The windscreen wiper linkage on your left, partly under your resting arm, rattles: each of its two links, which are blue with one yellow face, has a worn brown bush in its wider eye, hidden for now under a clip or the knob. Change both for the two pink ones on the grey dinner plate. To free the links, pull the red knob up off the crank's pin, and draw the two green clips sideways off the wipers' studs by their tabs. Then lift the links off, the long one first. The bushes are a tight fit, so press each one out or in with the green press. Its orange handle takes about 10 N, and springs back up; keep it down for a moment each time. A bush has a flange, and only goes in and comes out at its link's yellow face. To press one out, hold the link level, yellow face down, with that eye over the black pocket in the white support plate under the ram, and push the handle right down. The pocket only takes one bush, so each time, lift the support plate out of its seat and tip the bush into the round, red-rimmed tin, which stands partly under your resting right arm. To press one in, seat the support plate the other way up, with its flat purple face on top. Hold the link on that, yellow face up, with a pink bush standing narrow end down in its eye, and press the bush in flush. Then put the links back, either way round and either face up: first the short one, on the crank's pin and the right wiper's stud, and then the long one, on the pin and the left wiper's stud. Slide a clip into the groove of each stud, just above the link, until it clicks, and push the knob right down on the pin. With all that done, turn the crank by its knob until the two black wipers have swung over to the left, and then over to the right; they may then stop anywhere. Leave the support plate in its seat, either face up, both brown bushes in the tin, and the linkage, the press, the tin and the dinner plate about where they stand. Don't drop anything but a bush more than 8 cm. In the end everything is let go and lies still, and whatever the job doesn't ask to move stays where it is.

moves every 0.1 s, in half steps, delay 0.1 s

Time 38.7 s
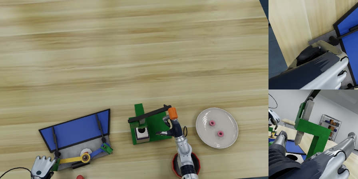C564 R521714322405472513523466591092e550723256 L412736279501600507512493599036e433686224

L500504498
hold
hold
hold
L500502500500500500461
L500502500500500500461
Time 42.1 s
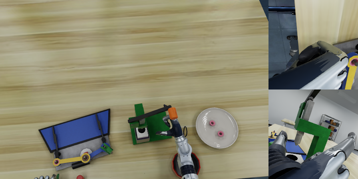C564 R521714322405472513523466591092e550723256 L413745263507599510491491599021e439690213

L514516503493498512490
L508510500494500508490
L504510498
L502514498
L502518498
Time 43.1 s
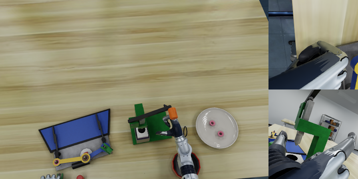C564 R521714322405472513523466591092e550723256 L415751264500600507491493599021e441694211

L502502496
L502502496
hold
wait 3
L500500500500500500520
L500500500500500500520
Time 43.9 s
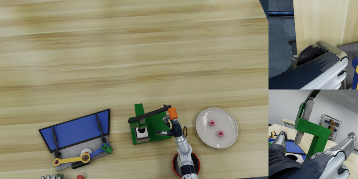C564 R521714322405472513523466591092e550723256 L415751264500600506491494599021e441694211

L500500500500500500515
hold
hold
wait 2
L500476500
L498452500502502498500
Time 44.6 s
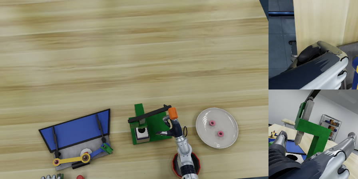C564 R521714322405472513523466591092e550723256 L415751263500600506491494599033e440693211

L513428525513512489500
L529416552523524483500
L547430561525526483500
L555442557521524487500
L555454555517522489500
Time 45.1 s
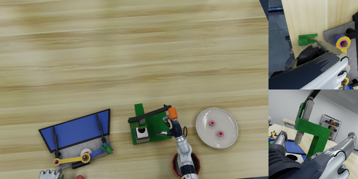C564 R521714322405472513523466591092e550723256 L420739269509599514502486599033e439688211

L559462555516522491500
L561468557514522493500
L563472555514522493500
L567476548510522495500
L571478544508522500500
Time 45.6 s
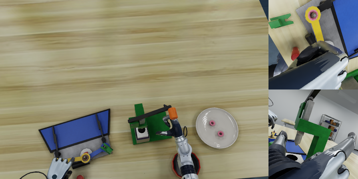C564 R521714322405472513523466591092e550723256 L433732280517596521517476595033e438689214

L572480542506520502500
L576484542504520504500
L578490538502520506500
L576494534502520508500
L576500532499522514500
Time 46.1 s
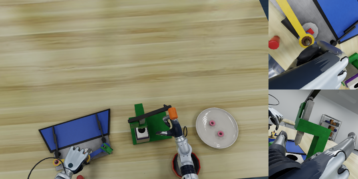C564 R521714322405472513523466591092e550723256 L450729290518596522534473590033e437692218

L574504530497520516500
L565506524497518514500
L553512517495516516500
L543514514493516514500
L537512512493514514500
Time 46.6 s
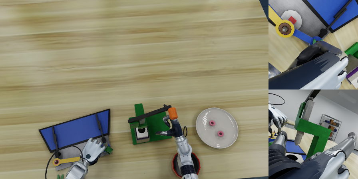C564 R521714322405472513523466591092e550723256 L462730295510598518547480586033e436696225

L529510510495512512500
L520512507497510512500
L514514505497510510500
L510516503497510510500
L506516504497510510500
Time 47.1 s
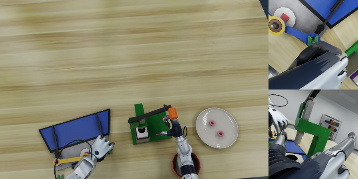C564 R521714322405472513523466591092e550723256 L467733296503599513555488582033e436698230

L506516504497510510500
L506512504496508508500
L504506504498504506500
L502502504
L502496504
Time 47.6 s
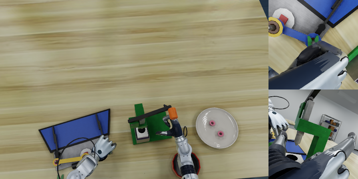C564 R521714322405472513523466591092e550723256 L468736296497600509560494580033e436698233

L502494506
L502494506
L502494506
L502496504
L502496502
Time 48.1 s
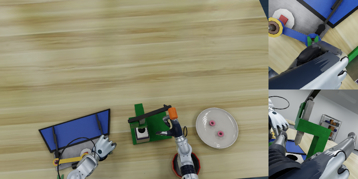C564 R521714322405472513523466591092e550723256 L468736297497599510560494580033e436698233

hold
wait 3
L500506500
L500512500500502500500
L500514500
L498518498
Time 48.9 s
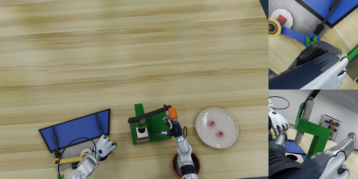C564 R521714322405472513523466591092e550723256 L468736297497599511561493579033e436699233

L500518498
L500516498
L500516498
L500518498
L500516498
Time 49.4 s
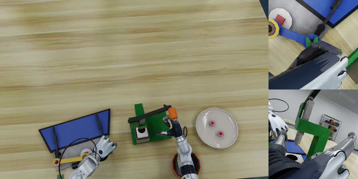C564 R521714322405472513523466591092e550723256 L468739297497599511561493579033e437700233

L500512498
L500506498
L500504498
hold
hold
hold
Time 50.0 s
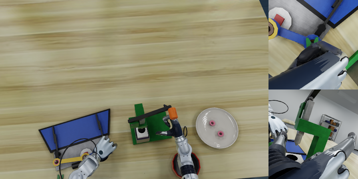C564 R521714322405472513523466591092e550723256 L468741297497599511561493579033e437701233

hold
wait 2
L500500500500502500465
L500500500500502500465
L500500500500502500489
L500500500500500500490
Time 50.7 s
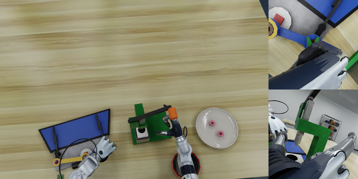C564 R521714322405472513523466591092e550723256 L468741297497599510561493579013e437701233

L500500500500500500490
L500500500500500500490
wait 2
L506498496
L510498493
L512498491
L515498489
L517498487
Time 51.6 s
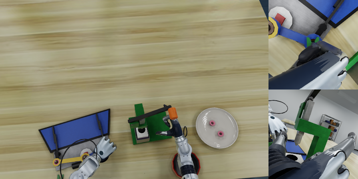C564 R521714322405472513523466591092e550723256 L468741296496599511560494580013e437701233

L521496487
L523496487500506496490
L525496487500506496490
L523496487500506496490
L519496489
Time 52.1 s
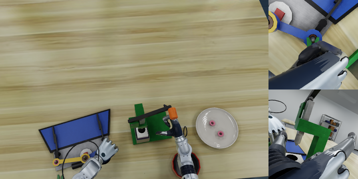C564 R521714322405472513523466591092e550723256 L471741294496599510561494579013e438701232

L512498491
L512496491
L512490491
L512484491
L515472487502510500490
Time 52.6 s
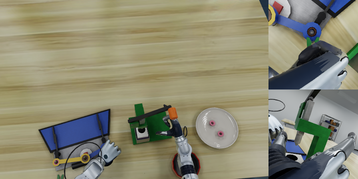C564 R521714322405472513523466591092e550723256 L473740293497599510562494578013e438701231

L517462483504522500490
L514472471502536502490
L512486463500544500490
L499508452498546500490
L483522449496546500490
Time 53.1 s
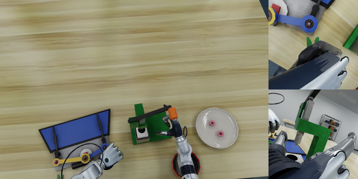C564 R521714322405472513523466591092e550723256 L475735287498599512577494563013e435696230

L465532444496546500490
L455534442496544500490
L464526458496530500490
L460524462498528500490
L456522462500528498490
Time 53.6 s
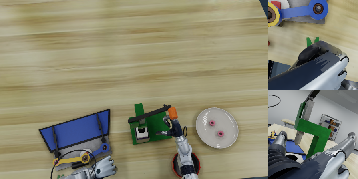C564 R521714322405472513523466591092e550723256 L468741276502599511594494535013e433690229

L452526459498528500490
L460528468498528500490
L471530476498528500490
L477530479498524500490
L483528479496518498490
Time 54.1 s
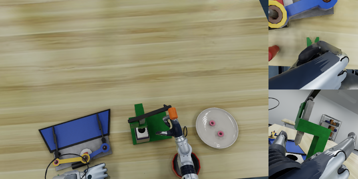C564 R521714322405472513523466591092e550723256 L461745271505599511599493515013e433689230

L489520485498510498490
L494518492e497492512
L498518494e497490514
L500518496
L502520494
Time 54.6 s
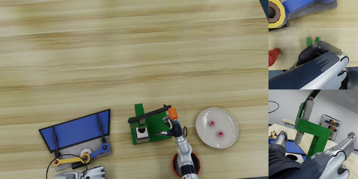C564 R521714322405472513523466591092e550723256 L459750269506599510599493508013e433689233

L500518496
L500514496
L498508496e498496506
L498504498e498494506
hold
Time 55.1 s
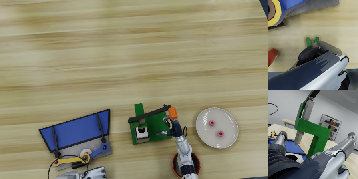C564 R521714322405472513523466591092e550723256 L460752269506599510599493508013e433690234

hold
hold
hold
hold
L500502498498500500527
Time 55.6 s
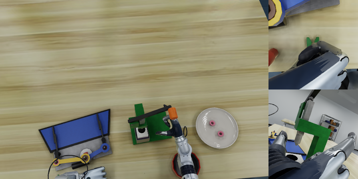C564 R521714322405472513523466591092e550723256 L460752269507599510599492509013e433689234

L500502498498500500527
L500502498498500500519
L500498502500500500505
hold
hold
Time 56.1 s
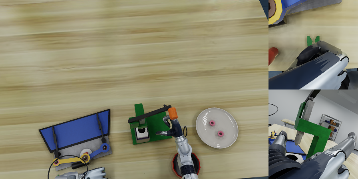C564 R521714322405472513523466591092e550723256 L459752268506599509599493509032e433689234

hold
L500476502502498500500
L500452502500494498500
L500444506500478494500
L503450514499464490500
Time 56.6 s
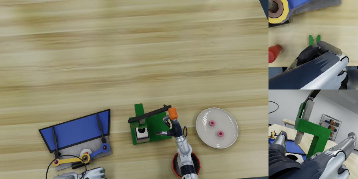C564 R521714322405472513523466591092e550723256 L458748268505600508599494512033e432685233

L497456526501456488500
L492456536503454490500
L484458543505452490500
L480460545503452490500
L477462549506452492500
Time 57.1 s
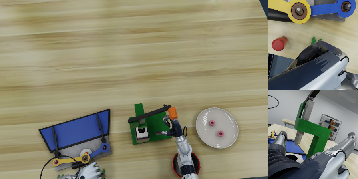C564 R521714322405472513523466591092e550723256 L456740272509599508589488543033e432676231

L473464550504452492500
L465466550504452494500
L463466552504452492500
L455468549502452494500
L449470549502450494500e505476514
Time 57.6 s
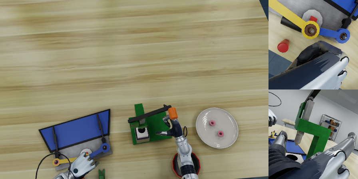C564 R521714322405472513523466591092e550723256 L451733280512599512568483571033e432671231

L443476547502450496500e503484510
L436480546504450496500
L432494532500450496500
L429504518496450498500
L430516502492450498500
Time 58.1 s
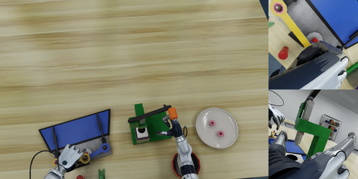C564 R521714322405472513523466591092e550723256 L439730289511598515539482590033e433669232

L436518494490454499500
L452514495494466498500
L460514492494470498500
L464516492494472498500
L465514492492472498500
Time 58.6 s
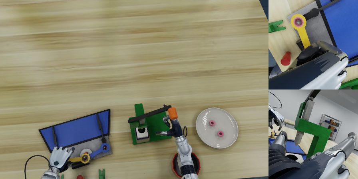C564 R521714322405472513523466591092e550723256 L429733288509599512511487599033e432671230

L471512492494476500500
L478512493494478500500
L486514495494478498500
L490516499496478496500
L490518495494478496500
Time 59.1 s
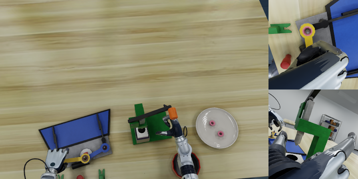C564 R521714322405472513523466591092e550723256 L425735287508599510495491599033e432672229

L490516495494482498500
L494510494496490500500
L496504496
L496502498
L496500498
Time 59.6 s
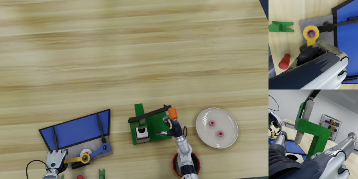C564 R521714322405472513523466591092e550723256 L424737287509599508487494599033e432674229

L496500500
hold
hold
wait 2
L500506500500500500496
L500512500
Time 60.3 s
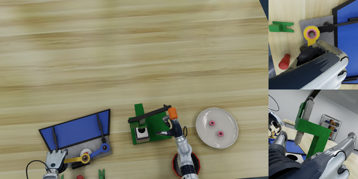C564 R521714322405472513523466591092e550723256 L424737287509599509486493599033e432675228

L502514498
L498516492
L498518494
L498516496
L498516494
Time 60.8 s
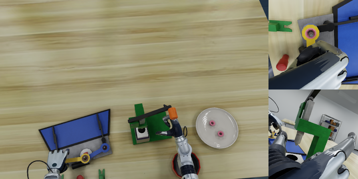C564 R521714322405472513523466591092e550723256 L425740287510599509486492599033e432678228

L498518494
L498516496
L498510496
L496506494
L498502496
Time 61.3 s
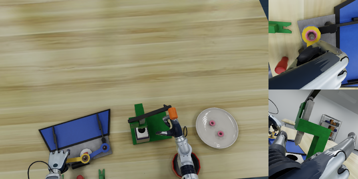C564 R521714322405472513523466591092e550723256 L425742287510599509486493599033e432680228

hold
hold
hold
R498502494488488501460 L500500498498502500469
R493504488478476501460 L500500498498502500469
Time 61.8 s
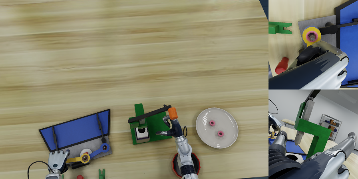C564 R521715321405472512521468592071e551723255 L425743287510599508487493599015e432680228

R491502482470470504463 L498500500500500500488
R493500480468468506483 L498500500500500500488
R495504476466468506493 L500486502500500500488
R495506474466466506500 L500472500
R494508470466466506500 L500464504
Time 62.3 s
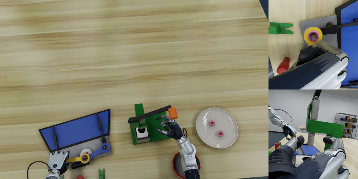C564 R519716317404471498501489599033e554724250 L424742286509599507487494599015e432679228

R496508466466468506500 L502466506
R498508464466468506500 L504472506
R498508462466468506500 L504476508
R498508462466468508500 L504478508
R498508460464470508500 L504478508
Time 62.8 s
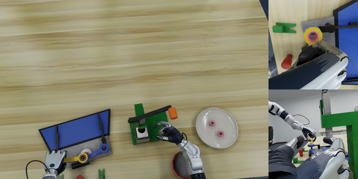C564 R518719309408465481475516595033e560723247 L424736286508599506487495599015e432671229

R500506458464470506500 L504478508
R500506458464468506500 L505476510
R500504456464468506500 L499476516506506496490
R500504458464470506500 L495474520510512493490
R500504456464470506500 L499472524511524489490
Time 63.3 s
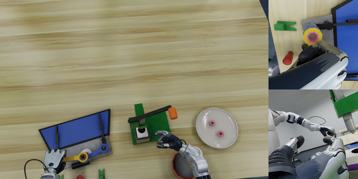C564 R517721300415456471453538580033e565722245 L424731288510599508491493599015e433669230

R500502458464470508500 L509472518511530487490
R500502458464470508500 L537480514509538487490
R500500458462470508500 L557490509509540489490
R500500462464472508500 L575496510509540489490
R498498466466474508500 L579496510510538491490
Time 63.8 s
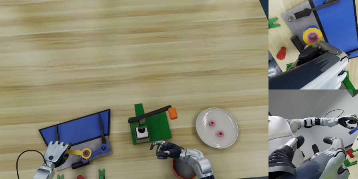C564 R516722290425443466435553555033e569720245 L432726293520597514517482597015e432671232

R499498478476482505500 L564498506508528494490
R499498480476482507500 L568496506510528493490
R497498482474480507500 L575492508514532493490
R499500486476484507500 L567490508514528493490
R497498490472482510500 L568490502514530493490
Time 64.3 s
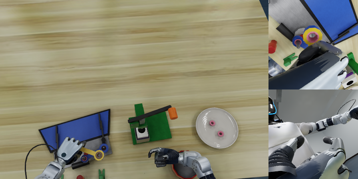C564 R515721286432435466426557536033e570720246 L444725295526595516536475590015e432675232

R493496490471482512500 L574488502514534493490
R496496494477486511500 L564488502512528493490
R500498498486494507500 L566490498512530493490
R502498502494498504500 L574488494514534493490
R502498504 L560488497512528493490
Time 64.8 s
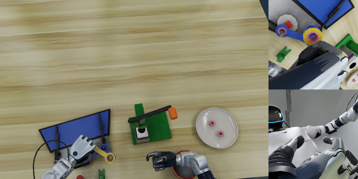C564 R513721284440427469420557520033e569720249 L459723296533593518555465576015e432680234

R504498504 L562488491514530493490
R504498504 L568484490516534493490
R504496504 L584478489520542491490
R502498504 L583478485520544491490
R502500504 L583480481518546491490
